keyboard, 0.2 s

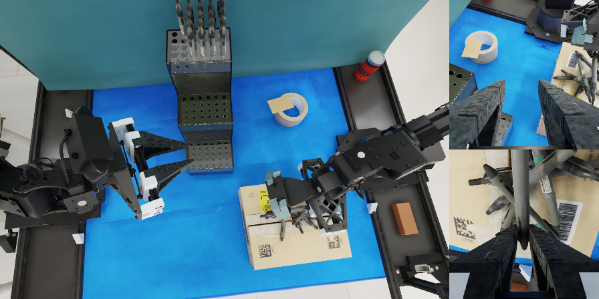R 200 584 39, 2 98 -21, -15 21 97, 9. L -69 394 110, 86 35 37, 42 -8 -90, 26. Camera 779, 0 96 29, 100 0 0

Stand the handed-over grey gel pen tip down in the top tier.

R> a18 r10 w10 k1 e2 j7 x9 L> d4 f5 w3 q4 l1
